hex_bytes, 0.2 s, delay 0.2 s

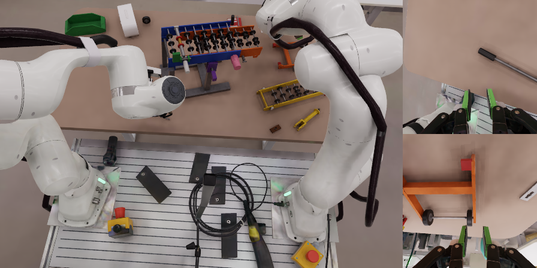R 407 938 859, 50 86 5, -11 0 99, 24. L -216 912 484, -46 85 27, 89 42 18, 25. Camera 1010, 1 92 40, 100 -1 0

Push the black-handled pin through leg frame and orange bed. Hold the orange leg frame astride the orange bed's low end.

800800800800800800B6D8D481F8AE7BD70E47BB28
